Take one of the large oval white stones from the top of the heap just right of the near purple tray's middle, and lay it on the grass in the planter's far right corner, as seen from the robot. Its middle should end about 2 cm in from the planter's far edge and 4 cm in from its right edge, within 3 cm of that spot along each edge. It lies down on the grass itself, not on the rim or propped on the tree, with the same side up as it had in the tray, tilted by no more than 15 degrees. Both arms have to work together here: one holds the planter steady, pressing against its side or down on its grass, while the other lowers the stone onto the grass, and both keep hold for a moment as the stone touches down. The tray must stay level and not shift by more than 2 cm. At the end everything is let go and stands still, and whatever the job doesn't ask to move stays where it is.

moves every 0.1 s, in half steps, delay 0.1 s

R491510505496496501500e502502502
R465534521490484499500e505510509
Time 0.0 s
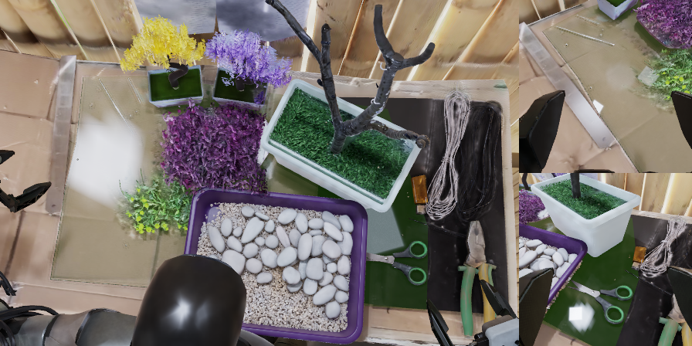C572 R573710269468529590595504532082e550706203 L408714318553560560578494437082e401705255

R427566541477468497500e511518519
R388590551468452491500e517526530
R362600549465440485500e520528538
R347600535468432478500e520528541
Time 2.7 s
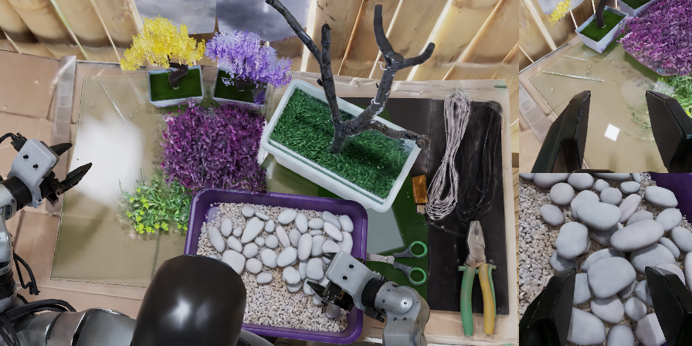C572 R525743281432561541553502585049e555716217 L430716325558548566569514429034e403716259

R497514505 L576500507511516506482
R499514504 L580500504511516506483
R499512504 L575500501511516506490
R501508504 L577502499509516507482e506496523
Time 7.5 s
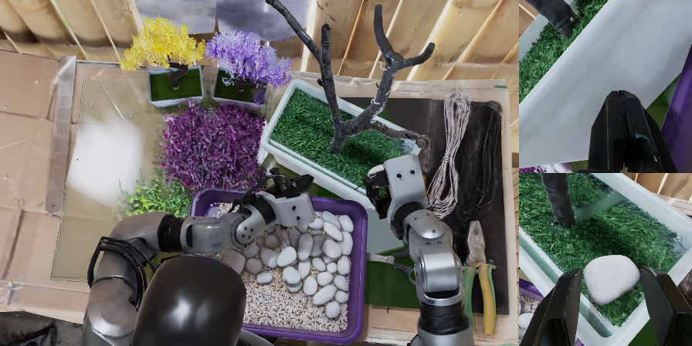C572 R550719318478561576596501526041e562701244 L524737322572533560534559427000e449727292

R501488504 L507480503505500495500
R500494502 L507480503505500495500
L507480503505500495500
L507480503505500495500
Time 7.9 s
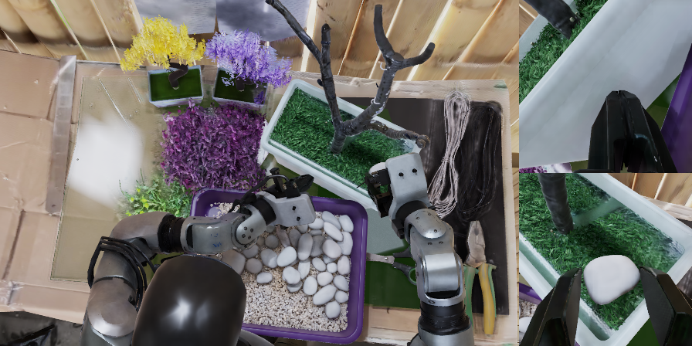C572 R550718319478560577596501526041e562700245 L524737322572533560534559427000e449727292

L507480503505500495500
L507480503505500495500
L507480503505500495500
L507480503505500495500
R515510522 L507480503505500495500
R529520542 L507480503505500495500
R528522540 L507480503505500495500
R527530534496504499490 L507480503505500495500
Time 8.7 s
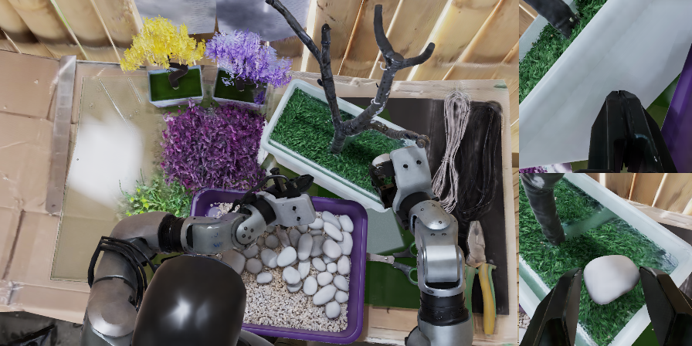C572 R554719324478559578597501526041e562701248 L524737322572533561534559427000e449727292

R523522531 L507480503505500495500
R521518529 L507480503505500495500
R516516524 L507480503505500495500
R509514523 L507480503505500495500
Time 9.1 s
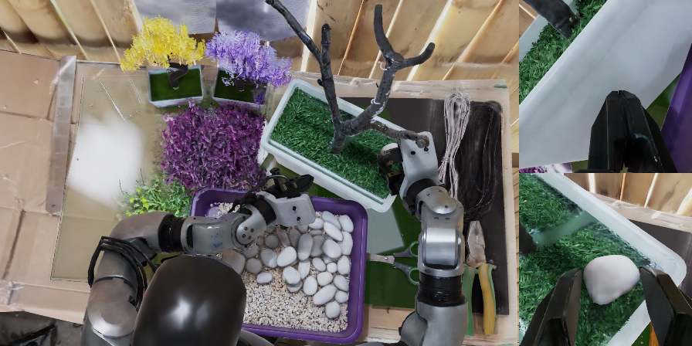C572 R557722329479559578597502525041e560701252 L524737322572534561534560427000e449727292

R506510523 L507480503505500493500
R502508516 L507480503505500493500
R500512512 L507480503505500493500
R498512512 L507480503505500495500
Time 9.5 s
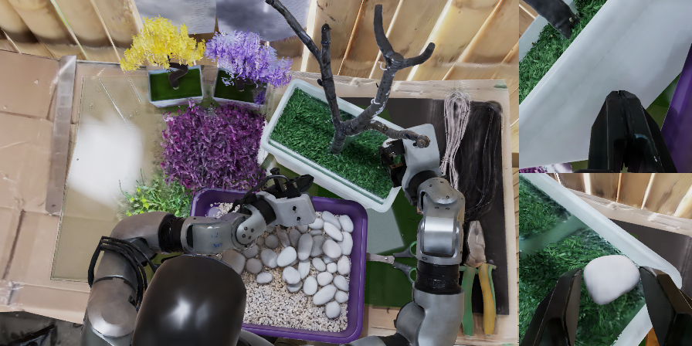C572 R558724332480560577597501524041e559701255 L524737322572534561534560427000e449727292

R496508511 L507480503505500495500
R497508507 L507480503505500493500
R495512505 L507480503505500493500
R494510503 L507480503505500493500
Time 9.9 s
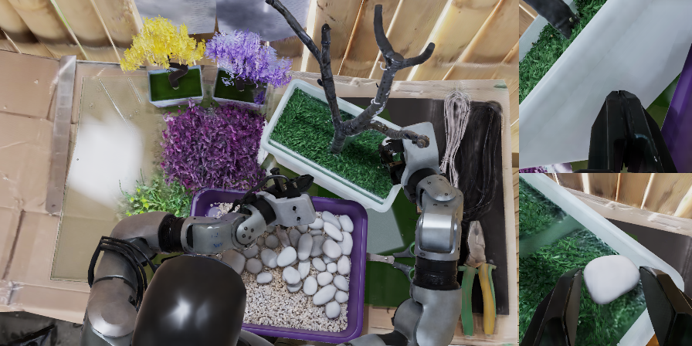C572 R558725334479559578597501525041e559702256 L524737322572534561534560427000e449727292

R494510501 L507480503505500495500
R496510499 L507480503505500495500
R496510499 L507480503505500495500
R496510499 L507480503505500493500
R496510499 L507480503505500493500
R496510499 L507480503505500493500
R496510499 L507480503505500493500
R496510499 L507480503505500493500
R496508499 L507480503505500495500
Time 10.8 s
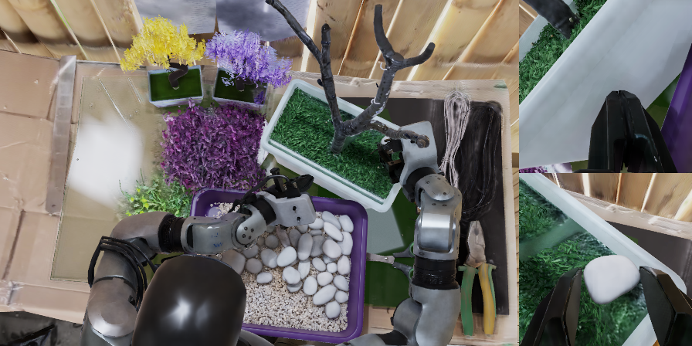C572 R558725334480559578597500525041e559702256 L524737322572534561534560427000e449727292

R496508499 L507480503505500495500
R498508498 L507480503505500495500
R498508498 L507480503505500493500
R496508499 L507480503505500493500
R498508498 L507480503505500493500
R498508498 L507480503505500495500
R496508499 L507480503505500495500
R498504498496500501514 L504480501505500493500
R498500498496500501507 L504480499505500493500
R498498498498500500505 L504480499505500493500
R506496497 L506480499505500495500
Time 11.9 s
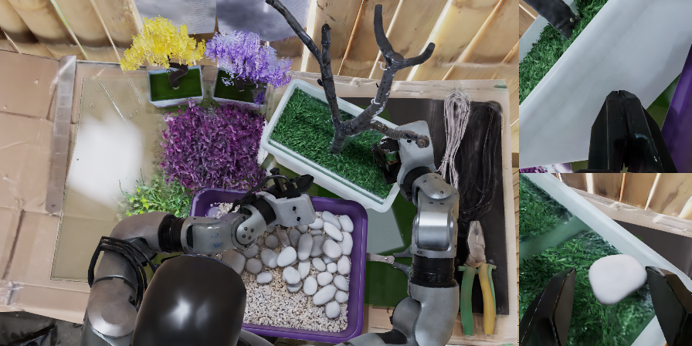C572 R557726334479560577597501526048e558702257 L524737322572533561534560427000e449727292

R506494499 L504482499503500495500
R506494499 L504484499
R506494499 L504484499
R506492499 L504486501
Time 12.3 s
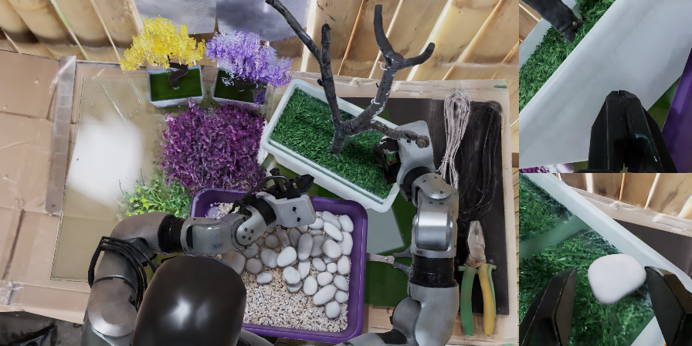C572 R557726334479560577597501526048e559702257 L524736322572532561534560428000e449727292

R506490499 L504488501
R505488493 L502490502
R506486489 L502490502
R511480476 L496490488
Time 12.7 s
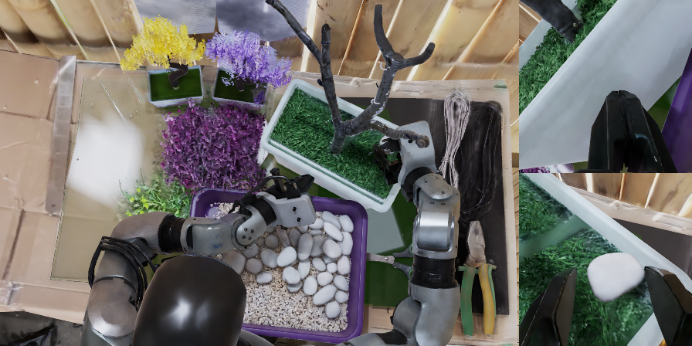C572 R558725333480561577597501525048e559702255 L524736322572532561534560428000e449727292

R507478469 L489492477
R506468457 L478492461500500500514
R503462453502496502500 L470512450495502507512
R497468466504494501500 L474516459493502509509
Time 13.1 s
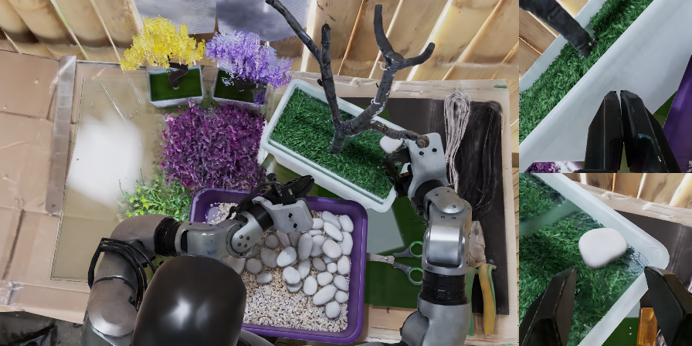C572 R562722325482562576597500522048e561699249 L522730317573526563538561430010e449728291

R496446460505494503522 L476498459495502509522
R503422449505496503522 L473480455493502509521
R504434461504498501512 L478490463493502509512
R492466485505496503500 L481512483494502511500
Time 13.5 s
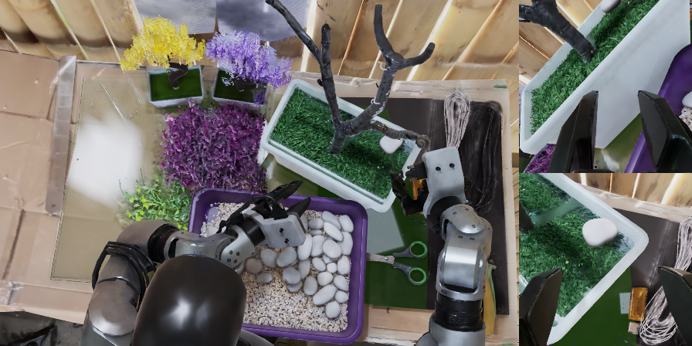C572 R564711317482561577597500523069e562694244 L519724311575525562538560430031e451730290

R488492500503494504500 L487528496496500513500
R494494501 L495530491493502509500
R496496501 L497530490493502509500
R498496502 L499528490493504509500
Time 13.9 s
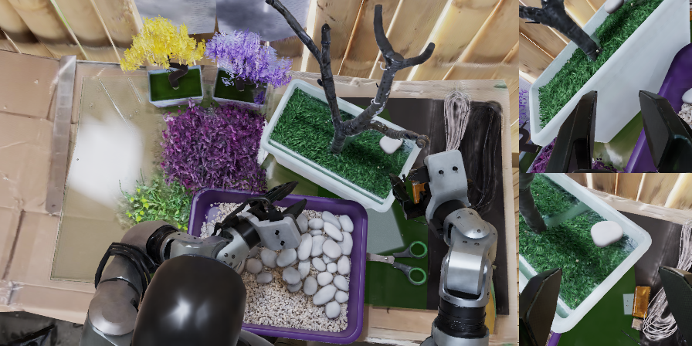C572 R562711317479561576597502525070e562693242 L518725311573526563538560430032e452730290

R498494502 L499520492495504509500
R500496502 L499516494497502507500
L500510498
L500506500
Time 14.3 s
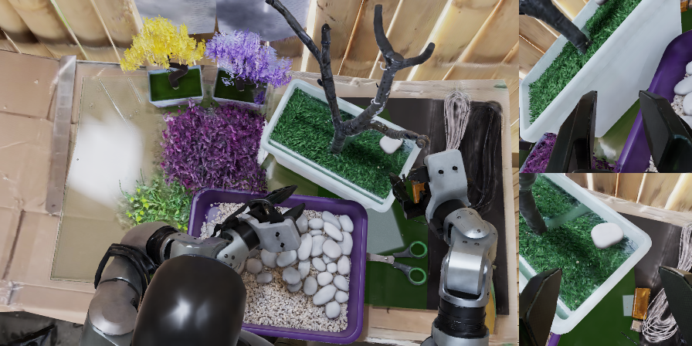C572 R562711317479560577597501525070e562693242 L518727310573530561535560428032e452731289

hold
hold
hold
hold
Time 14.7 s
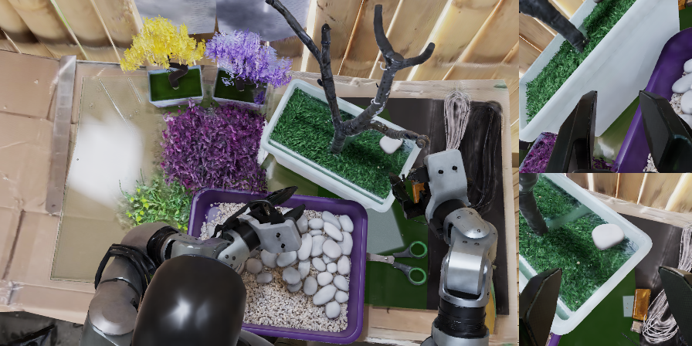C572 R562710317479560577597502526070e562693242 L518727310573530561535560428032e452731289

hold
hold
hold
hold
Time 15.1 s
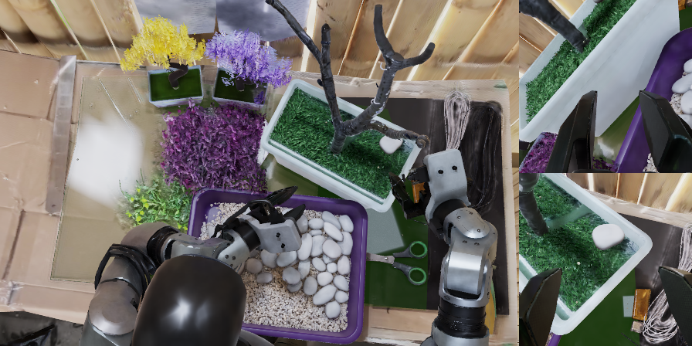C572 R562710317479560577597502526070e562693242 L518727310573530561535560428032e452731289

hold
hold
hold
hold
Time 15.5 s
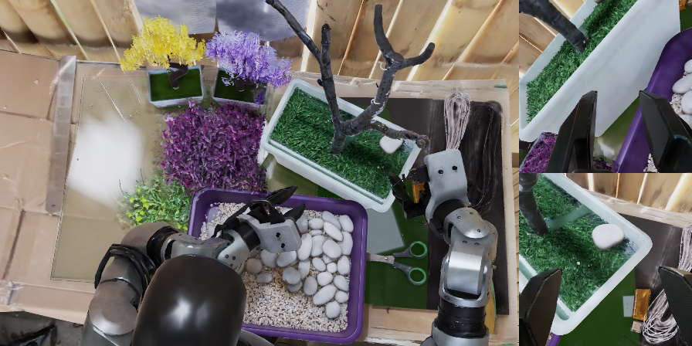C572 R562710317479560577597502526070e562693242 L518727310573530561535560428032e452731289

hold
hold
hold
hold
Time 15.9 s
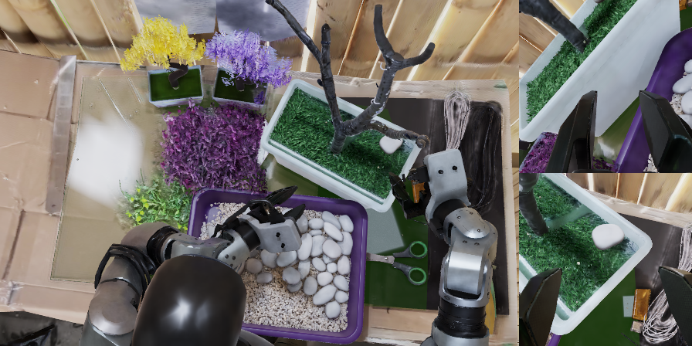C572 R562710317479560577597502526070e562693242 L518727310573530561535560428032e452731289

done
